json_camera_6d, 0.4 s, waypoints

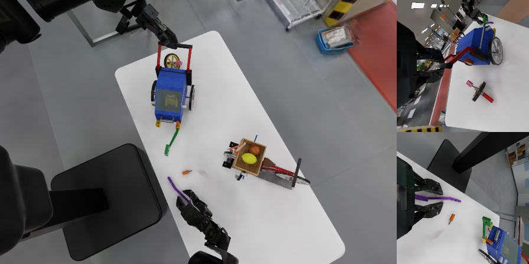R -70 270 838, -53 -29 80, 67 -73 17, 24. L -91 -350 794, 70 54 47, 12 -73 67, 16. Camera 899, 0 -24 -97
{"right": {"position": [-0.070, 0.270, 0.838], "rotation": [-0.529, -0.622, -0.577, 0.665, -0.726, 0.173], "gripper": 0.024}, "left": {"position": [-0.091, -0.350, 0.794], "rotation": [-0.708, 0.406, 0.578, 0.124, -0.734, 0.667], "gripper": 0.016}}

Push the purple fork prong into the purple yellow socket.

{"right": {"position": [-0.077, 0.267, 0.848], "rotation": [-0.530, -0.624, -0.575, 0.664, -0.726, 0.176], "gripper": 0.026}, "left": {"position": [-0.091, -0.350, 0.794], "rotation": [-0.708, 0.406, 0.578, 0.124, -0.734, 0.668], "gripper": 0.000}}
